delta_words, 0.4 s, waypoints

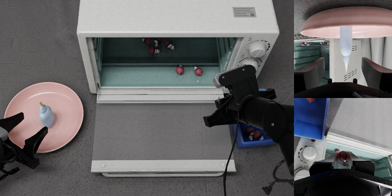R 185 760 410, -26 77 58, -91 1 -42, 18. L -260 811 373, 53 28 80, -83 -1 55, 65. Camera 894, 1 87 48, 100 -1 0

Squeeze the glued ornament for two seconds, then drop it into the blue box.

R right 92 down 17 away 23 tipaway 1 cw 20 close 6 L left 12 down 13 away 4 tipnear 1 ccw 3 tipleft 1 open 1
